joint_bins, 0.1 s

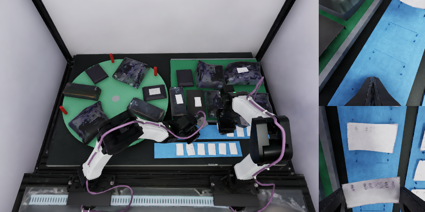R joints 6 92 54 -54 0 94, 253 -278 52, -2 0 -100, -100 -3 2, 56. L joints -62 125 70 11 -1 0, 250 -168 16, 34 -64 -69, -88 -47 0, 0. Camera -166 -7 965, 51 2 -86, 2 -100 -2

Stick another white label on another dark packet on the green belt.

127 126 138 115 128 127 148 128 128 128 128 128 128 0
